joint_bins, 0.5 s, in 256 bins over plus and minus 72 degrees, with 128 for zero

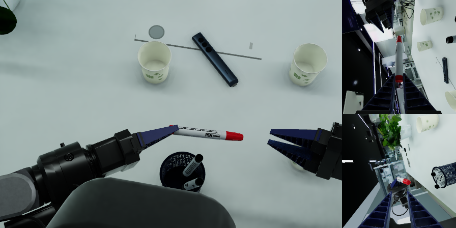R joints -18 -52 8 -75 -138 80 -85, 365 -181 264, 24 96 -13, -24 -7 -97, 31. L joints -17 58 -51 -126 -67 8 84, 348 -6 260, 53 -84 -14, 8 21 -97, 16. Camera 52 -55 1140, 35 6 -94, 17 -99 0

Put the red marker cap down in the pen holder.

128 128 128 129 128 129 128 78 64 155 83 122 170 130 151 0
